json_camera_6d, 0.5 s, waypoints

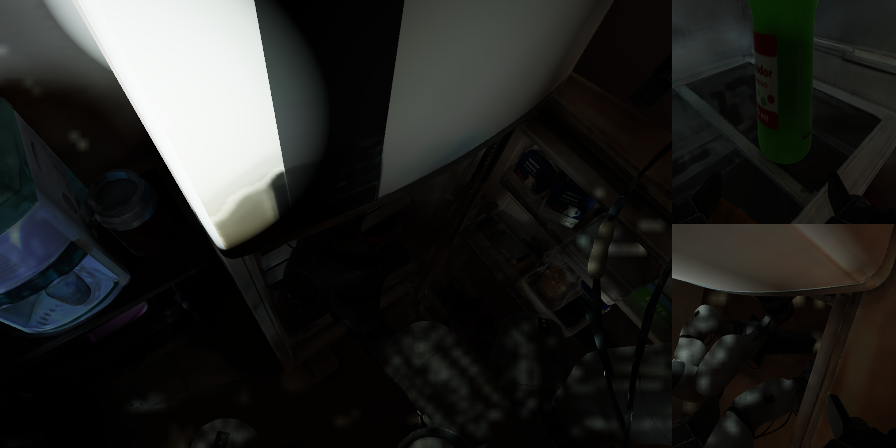R 405 -162 558, -56 67 49, 48 -22 85, 89. L 6 -66 1029, 20 -52 83, 97 20 -11, 89. Camera 906, 0 -49 -87
{"right": {"position": [0.405, -0.162, 0.558], "rotation": [-0.675, -0.712, 0.194, 0.477, -0.220, 0.851], "gripper": 0.089}, "left": {"position": [0.006, -0.066, 1.029], "rotation": [0.109, -0.831, -0.546, 0.974, 0.198, -0.107], "gripper": 0.089}}

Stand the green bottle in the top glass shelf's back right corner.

{"right": {"position": [0.405, -0.162, 0.558], "rotation": [-0.676, -0.711, 0.194, 0.476, -0.221, 0.851], "gripper": 0.089}, "left": {"position": [0.032, -0.129, 1.073], "rotation": [0.113, -0.834, -0.540, 0.971, 0.208, -0.117], "gripper": 0.089}}
